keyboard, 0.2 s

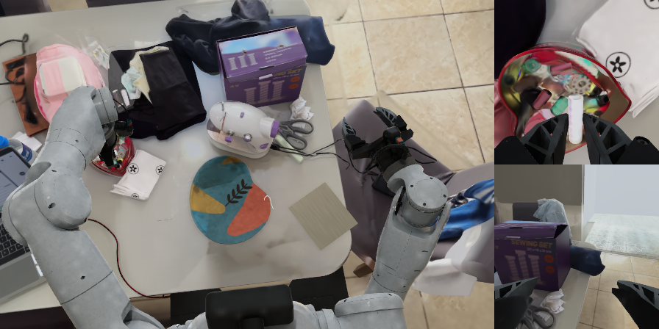R 254 998 454, -36 26 89, 93 3 37, 79. L -394 1161 427, -15 99 -6, 37 0 -93, 13. Camera 1214, -2 95 32, 100 2 0

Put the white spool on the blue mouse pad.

L> r10 x7
